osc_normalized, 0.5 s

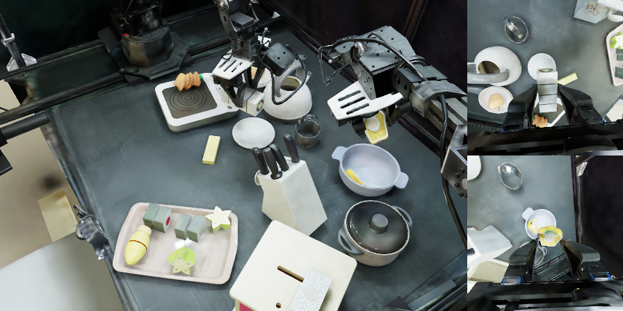R 206 -150 168, 34 3 -94, 91 -26 32, 45. L 74 93 116, 6 -15 -99, -91 -42 1, 37. Camera -290 -471 723, 33 55 -77, 86 -51 0

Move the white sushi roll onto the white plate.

[-0.225, 0.116, 0.234, 0.518, -0.064, 0.186, 0.33, 0.069, -0.083, -0.134, 0.042, -0.001, -0.263, 0.38]
